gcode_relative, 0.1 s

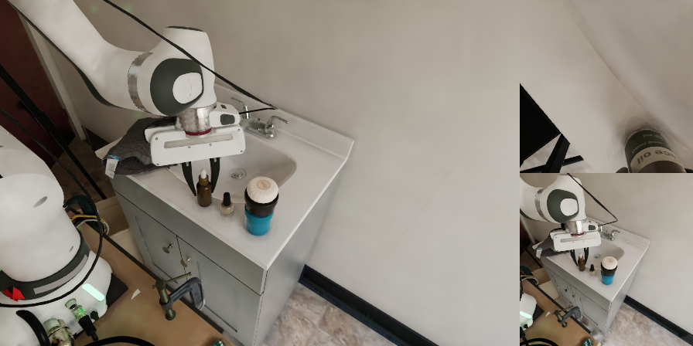R 300 -86 56, -13 -15 -98, 78 -62 -1, 35. Camera -31 -419 548, 63 35 -69, 54 -84 7

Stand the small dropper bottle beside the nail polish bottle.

G91 G1 X-0.2 Y0.0 Z-0.7 A0.0 B0.0 C0.0 S0.0
